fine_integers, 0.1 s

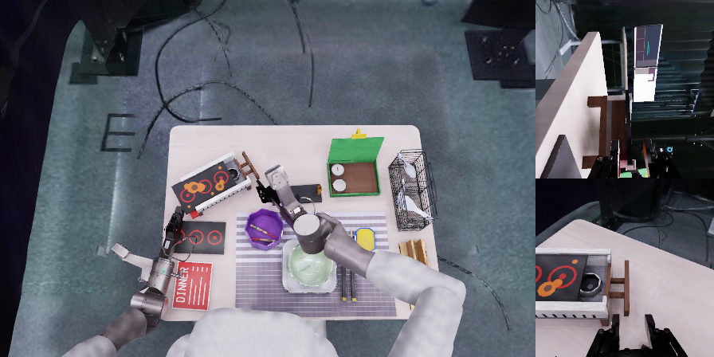R 511 -24 80, 73 44 -53, 51 -86 0, 29. L 422 219 67, 97 -24 0, 0 0 100, 28. Camera 74 -17 1281, 35 -1 -94, -1 -100 1
51111,-2401,8038,-24501,-6725,-13594,2934,42177,21876,6722,13156,10307,10331,2844

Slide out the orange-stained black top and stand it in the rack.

51181,-2313,8004,-24503,-6718,-13609,2861,42146,21877,6687,13176,10283,10326,2962
